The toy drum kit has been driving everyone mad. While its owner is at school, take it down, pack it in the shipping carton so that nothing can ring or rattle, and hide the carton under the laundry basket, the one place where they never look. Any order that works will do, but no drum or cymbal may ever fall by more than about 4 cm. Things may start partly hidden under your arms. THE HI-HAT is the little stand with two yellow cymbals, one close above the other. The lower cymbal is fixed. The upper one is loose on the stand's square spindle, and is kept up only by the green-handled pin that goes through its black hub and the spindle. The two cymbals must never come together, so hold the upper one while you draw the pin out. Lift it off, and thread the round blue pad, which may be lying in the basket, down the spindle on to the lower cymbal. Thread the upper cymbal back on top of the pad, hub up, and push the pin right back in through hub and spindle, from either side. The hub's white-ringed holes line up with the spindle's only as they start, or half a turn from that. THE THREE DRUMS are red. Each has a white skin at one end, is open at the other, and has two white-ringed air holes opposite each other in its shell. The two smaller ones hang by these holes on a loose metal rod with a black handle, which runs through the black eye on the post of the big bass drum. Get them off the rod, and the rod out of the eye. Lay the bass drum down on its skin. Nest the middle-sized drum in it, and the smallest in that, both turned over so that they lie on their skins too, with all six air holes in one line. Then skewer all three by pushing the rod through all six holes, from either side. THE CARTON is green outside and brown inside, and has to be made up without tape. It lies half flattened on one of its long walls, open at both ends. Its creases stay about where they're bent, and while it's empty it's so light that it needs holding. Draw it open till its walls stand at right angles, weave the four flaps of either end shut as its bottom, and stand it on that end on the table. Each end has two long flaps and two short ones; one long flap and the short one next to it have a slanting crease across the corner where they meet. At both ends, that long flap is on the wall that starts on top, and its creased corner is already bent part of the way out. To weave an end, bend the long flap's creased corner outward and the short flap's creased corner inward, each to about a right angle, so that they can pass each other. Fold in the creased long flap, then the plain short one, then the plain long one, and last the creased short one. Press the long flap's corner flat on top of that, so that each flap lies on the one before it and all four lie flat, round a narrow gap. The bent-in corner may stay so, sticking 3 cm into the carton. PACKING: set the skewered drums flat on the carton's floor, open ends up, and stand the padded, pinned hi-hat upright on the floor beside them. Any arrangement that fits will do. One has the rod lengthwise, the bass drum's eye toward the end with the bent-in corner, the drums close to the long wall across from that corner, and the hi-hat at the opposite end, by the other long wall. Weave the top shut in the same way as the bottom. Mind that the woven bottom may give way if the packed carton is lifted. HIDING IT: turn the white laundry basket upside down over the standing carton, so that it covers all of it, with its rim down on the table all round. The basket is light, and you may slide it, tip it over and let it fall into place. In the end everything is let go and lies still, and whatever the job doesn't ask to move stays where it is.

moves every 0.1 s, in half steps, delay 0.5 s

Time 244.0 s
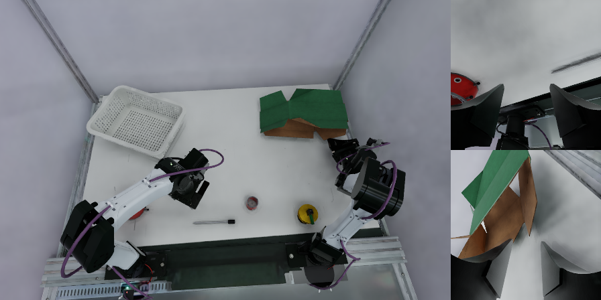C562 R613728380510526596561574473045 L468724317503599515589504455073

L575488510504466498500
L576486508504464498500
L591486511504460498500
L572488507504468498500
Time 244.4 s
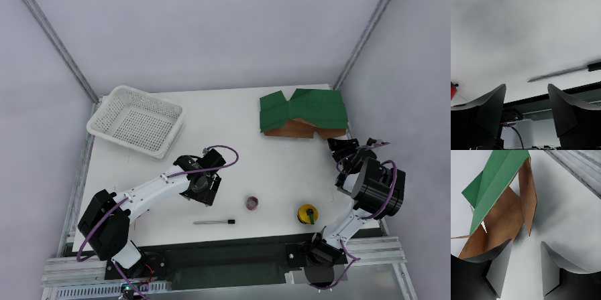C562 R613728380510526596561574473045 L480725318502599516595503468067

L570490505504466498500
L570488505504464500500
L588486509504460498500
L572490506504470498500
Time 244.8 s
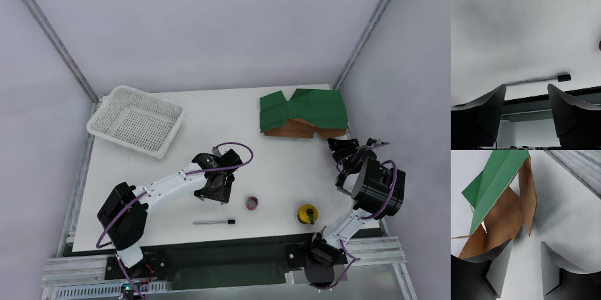C562 R613728380510526596561574473045 L492725319501599516598502482067

L560492501502470500500
L550490502502472502500
L554486506504472500500
L552488502504476500500
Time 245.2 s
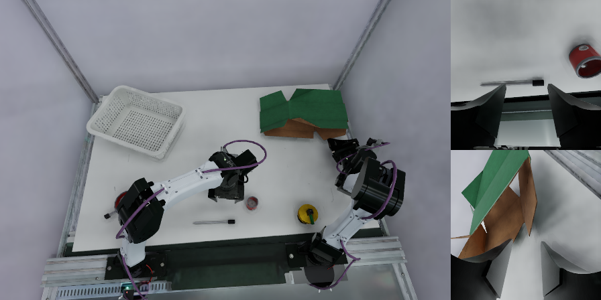C562 R613728380510526596561574473045 L504725319500599516600501495067

L536490497504478502500
L526488500504482504500
L520488504504486502500
L518490503504488502500
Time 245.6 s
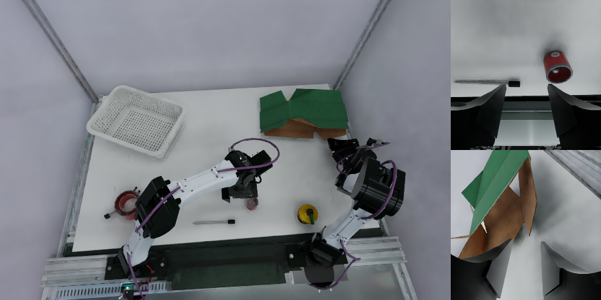C562 R613728380510526596561574473045 L515726320499599515600500508067

L518490503504488502500
L520490502506488502500
L522490502506490502500
L520490500506490502500
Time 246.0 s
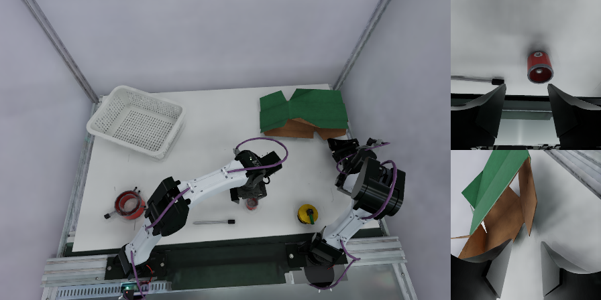C562 R613728380510526596561574473045 L521726319499599514599499516067

L514490501506492502500
L506490502506494502500
L502490504506496502500
L502490504506496502500
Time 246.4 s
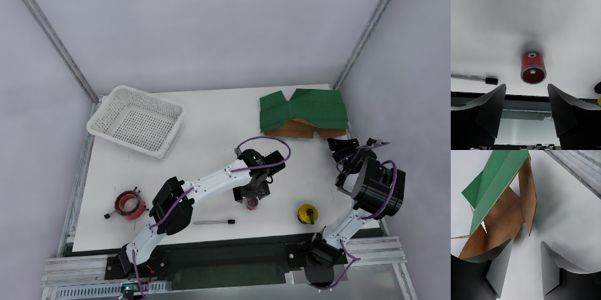C562 R613728380510526596561574473045 L524726320498599514598499520067

L502490504506498502500
L502490504506498502500
L504490506506498502500
L504490506506498502500
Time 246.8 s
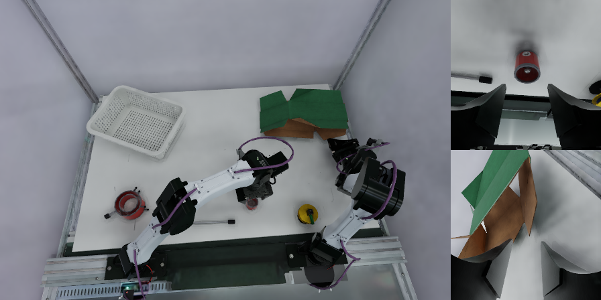C562 R613728380510526596561574473045 L526726319498599514598499522067

L504490506506498502500
L502490504506498502500
L502490504506498502500
L502490504506498500500
L502488504506498500500
L502490504506498502500
L500490504506498502500
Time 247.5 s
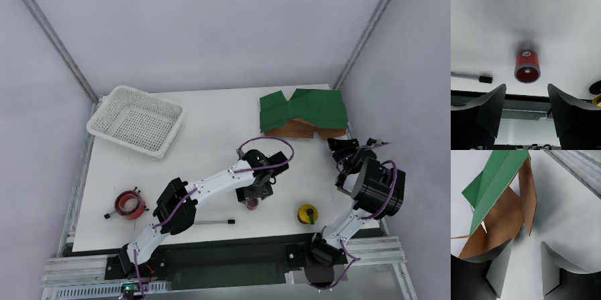C562 R613728380510526596561574473045 L526726319497599514597499522067

L500490504506498502500
L502490504506498502500
L502490504506498502500
L502490504506498502500
L502488504506498500500
L502490504506498500500
L502490504506498500500
L500490504506498502500
L500490504506498502500
L500490504506498502500
L500494504506498502500
L500500504506496502500
L502510504506496502500
L502520504
L502522502
L502528502
L504526502
L504528504
L504528504
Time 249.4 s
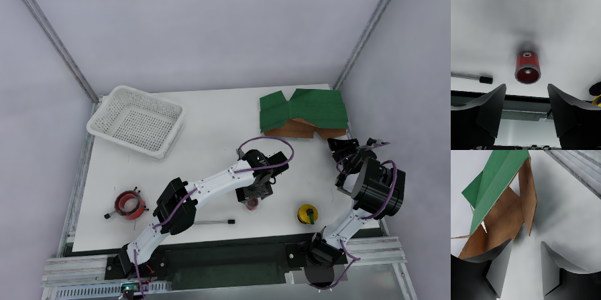C562 R613728380510526596561574473045 L525727320497599515597500523067

L504528504504496500500
L504528504
L502522504
L502514504
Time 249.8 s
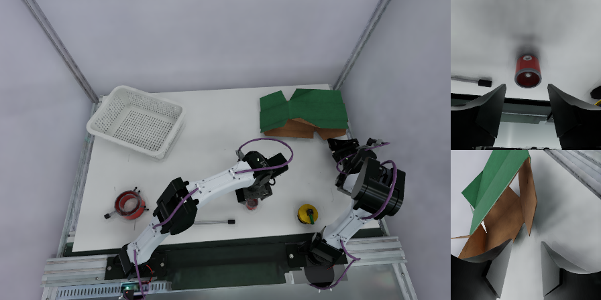C562 R613728380510526596561574473045 L525729320497599515597500523067

L504508504
L502508504
L500506502
L500506502
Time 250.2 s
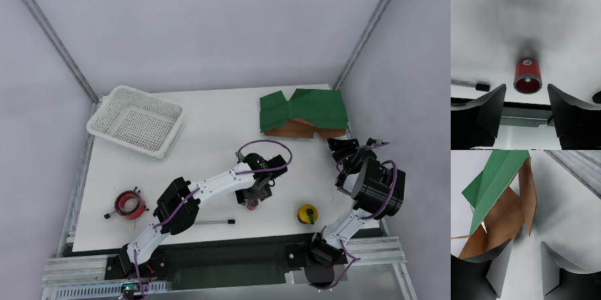C562 R613728380510526596561574473045 L525732320497599515597500524067

L500506502
L500506502
L500506502
L500506502
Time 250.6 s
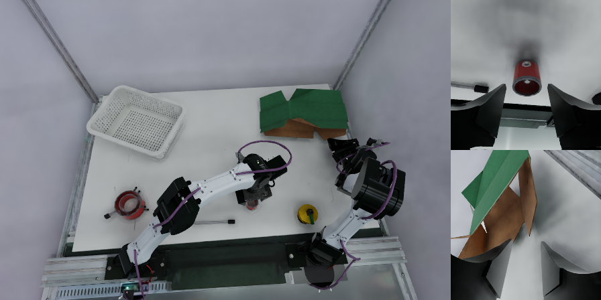C562 R613728380510526596561574473045 L526733320497599515597499524067

L500506502
L500506502
L500506502
L500506500
L500506500
L500504500
L498504498
L498504498
L498504498
hold
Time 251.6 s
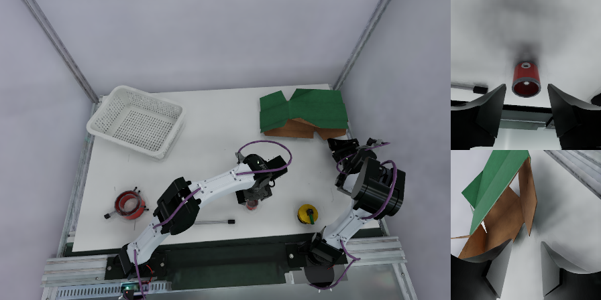C562 R613728380510526596561574473045 L526733321497599517597499525067

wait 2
L500502500500500502460
L500502500500500502460
L500502500498500502460
L500500500498500500460
L500500500498500500460
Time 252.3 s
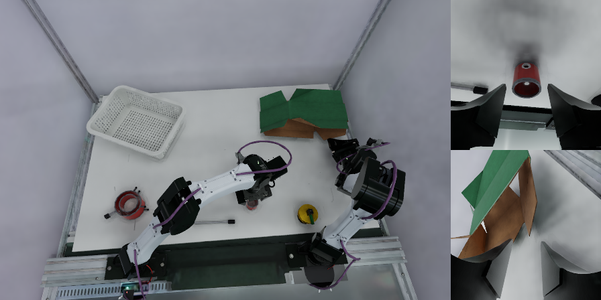C562 R613728380510526596561574473045 L526733320496599517597499525067

L502500500498500500460
hold
hold
hold
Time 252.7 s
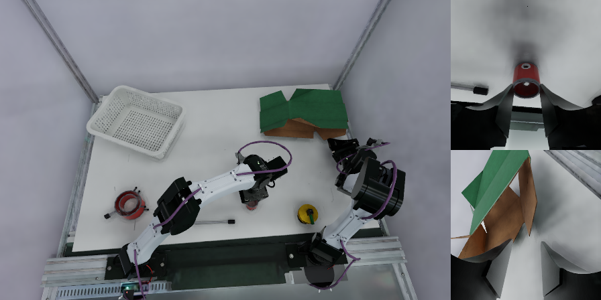C562 R613728380510526596561574473045 L526733320496599517597500525041

hold
L498486500498502500490
L494472500
L470454498498510500490
L448438500498520500490
L422434500498528498490
L402428498500534496490
L397428506501536492490
L407434511501538486490
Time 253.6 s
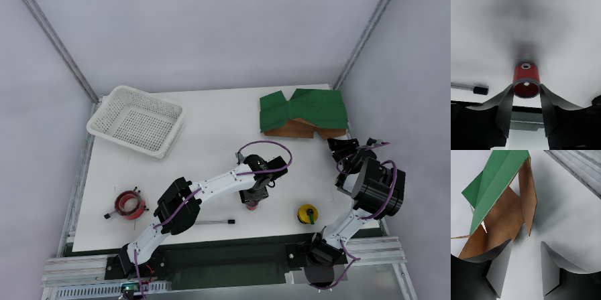C562 R613728380510526596561574473045 L526733320496599517597500525041

L415446510501540486490
L415456506501542488490
L443464506501534488490
L443464506501534486490
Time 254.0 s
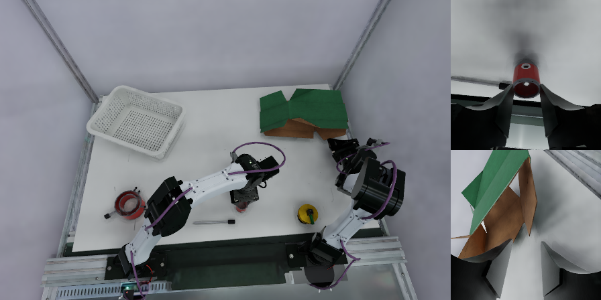C562 R613728380510526596561574473045 L514730318492599514599506514041

L437464505503536486490
L418464502501540488490
L438462503503532488490
L439460507503534486490
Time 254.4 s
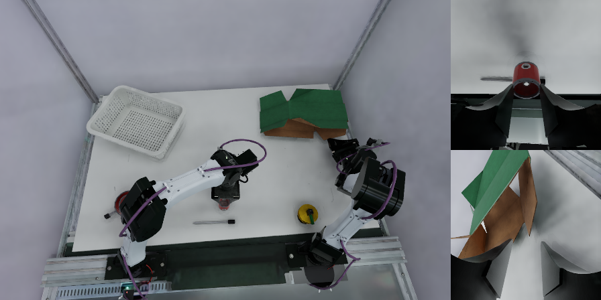C562 R613728380510526596561574473045 L499725318495599513600505500041

L436468503503536488490
L418472498501540490490
L436472501501532490490
L436468503503534490490
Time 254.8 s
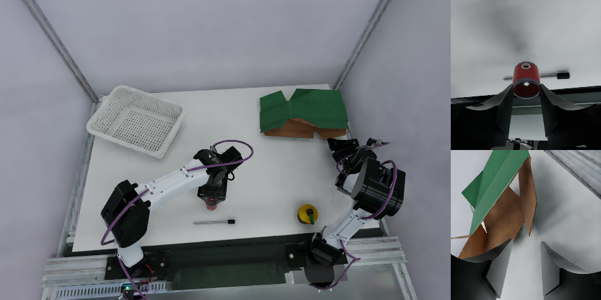C562 R613728380510526596561574473045 L488723318497599512599504486041

L432470499501538490490
L412474491499540492490
L430474493501532492490
L431472491501534492490
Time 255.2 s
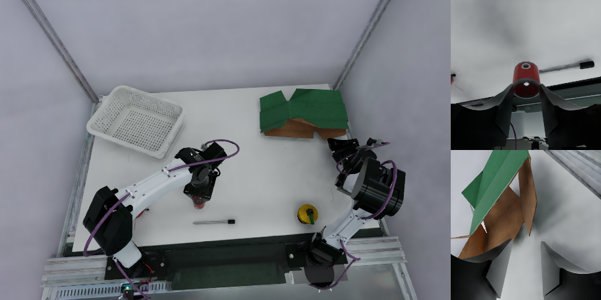C562 R613728380510526596561574473045 L477720319500599511596503474041

L431476489499540492490
L415478485496542494490
L429480489496534494490
L431478487498536494490
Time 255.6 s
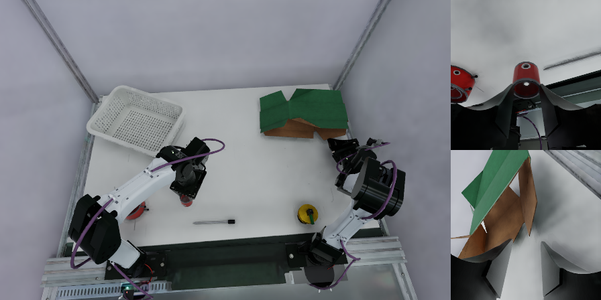C562 R613728380510526596561574473045 L466717320503599511592501462041

L431480485499540492490
L417480484497544492490
L433480483499536492490
L437486483501538492490
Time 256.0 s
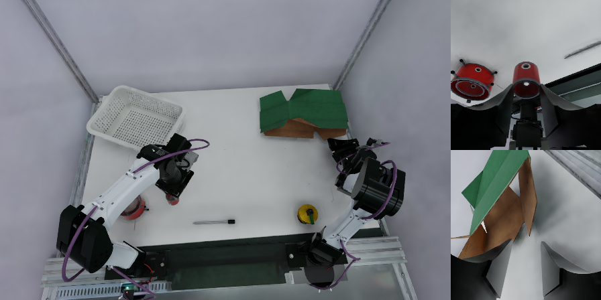C562 R613728380510526596561574473045 L455715320505599510587500451041

L437494483501542492490
L423498482501544490490
L441496485503534492490
L451502486505536490490
